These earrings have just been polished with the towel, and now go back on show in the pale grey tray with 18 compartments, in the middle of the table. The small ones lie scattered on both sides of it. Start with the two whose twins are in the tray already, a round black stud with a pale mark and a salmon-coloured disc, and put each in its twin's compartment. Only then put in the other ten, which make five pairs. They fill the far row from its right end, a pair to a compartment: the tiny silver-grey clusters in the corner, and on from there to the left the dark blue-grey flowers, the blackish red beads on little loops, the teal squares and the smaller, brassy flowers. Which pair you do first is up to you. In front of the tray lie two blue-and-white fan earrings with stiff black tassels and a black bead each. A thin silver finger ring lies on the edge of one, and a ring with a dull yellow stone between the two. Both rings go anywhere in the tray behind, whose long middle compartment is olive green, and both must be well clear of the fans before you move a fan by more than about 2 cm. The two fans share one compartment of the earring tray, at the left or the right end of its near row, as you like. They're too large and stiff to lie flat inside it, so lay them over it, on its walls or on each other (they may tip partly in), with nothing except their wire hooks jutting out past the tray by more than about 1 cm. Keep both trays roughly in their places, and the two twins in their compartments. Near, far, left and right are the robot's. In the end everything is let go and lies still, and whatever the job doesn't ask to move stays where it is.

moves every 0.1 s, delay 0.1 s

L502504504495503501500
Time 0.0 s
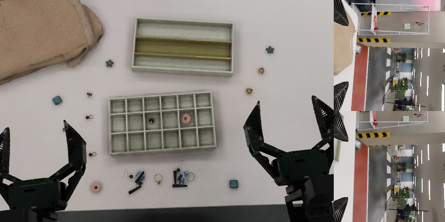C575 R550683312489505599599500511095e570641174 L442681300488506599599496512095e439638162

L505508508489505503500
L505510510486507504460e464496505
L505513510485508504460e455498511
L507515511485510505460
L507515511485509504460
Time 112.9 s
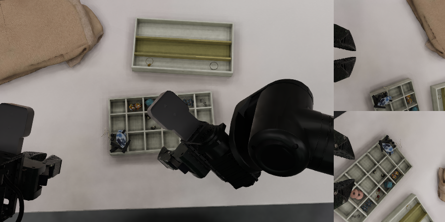C575 R502716293469591527565499576038e595627255 L439717284508593535598500478013e378613217

R534499497499508499500e522496480
R533499496499507500500e521496479
R533500495499508499500
R534500495499508499500
R533500495499508500500
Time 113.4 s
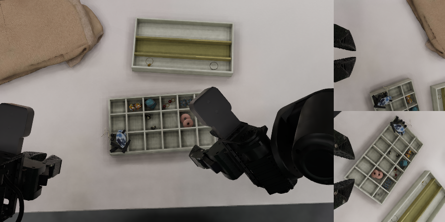C575 R519714293474592530575499567038e606624247 L439717284508593535598500478013e378613217

R534500496499508499500
R534501496498507499500
R533501497499507499500
R531502498499507499500
R521502496499505500500
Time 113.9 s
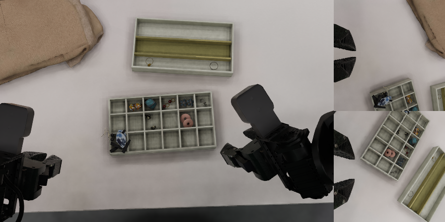C575 R535714293479592532583499556038e615618241 L439717284508593535598500478013e378613217

R517503498499504500500
R514503498499504500500
R514504499499504499500
R512504498499503499500
R509503499
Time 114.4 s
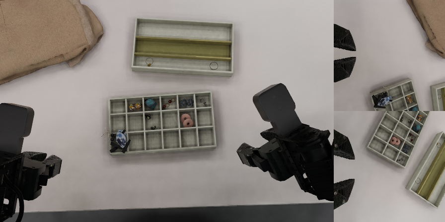C575 R542714293481593533586499551038e618614238 L439717284508593535598500478013e378613217

R508503499500502500500
R508504500500503500500
R508505498
R508505499499502500500
R507504500
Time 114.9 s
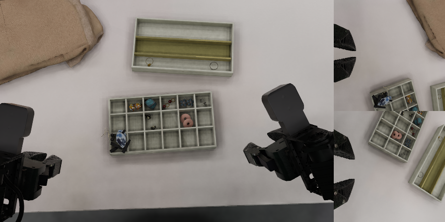C575 R545715293482593533588499548038e619613236 L439717284508593535598500478013e378613217

R504503499
R501502499
R500502499
hold
hold
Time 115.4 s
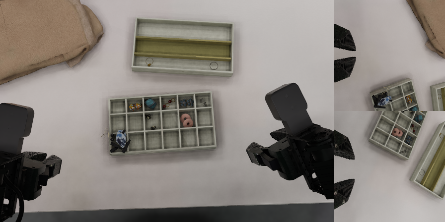C575 R547716293483593533588500547038e620613236 L439717284508593535598500478013e378613217

hold
hold
hold
hold
hold
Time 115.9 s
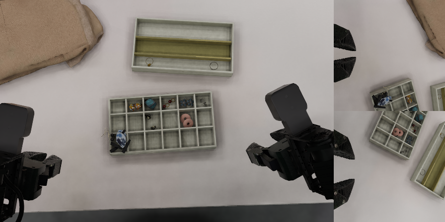C575 R547716293483593533588500547038e619613236 L439717284508593535598500478013e378613217

hold
hold
hold
hold
hold
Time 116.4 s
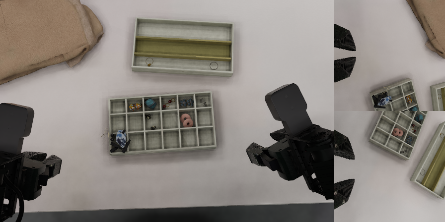C575 R547716293483593533588500547038e619613236 L439717284508593535598500478013e378613217

done
